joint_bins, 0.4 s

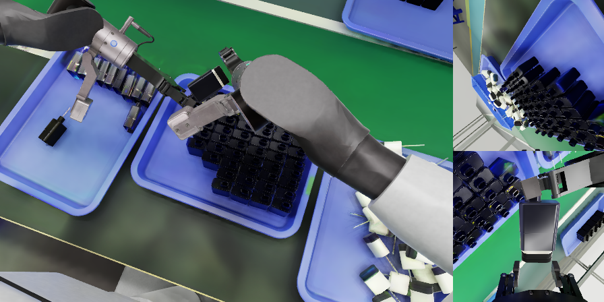R joints 89 36 -94 -103 -16 18 49, 519 -5 207, 57 36 -74, 36 69 62, 45. L joints -93 43 117 -76 74 -41 49, 440 62 170, -12 -85 -51, 57 36 -74, 11. Camera 156 -113 763, 33 11 -94, 32 -95 0

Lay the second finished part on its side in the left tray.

125 130 139 164 161 58 125 0 128 128 128 128 128 128 128 0
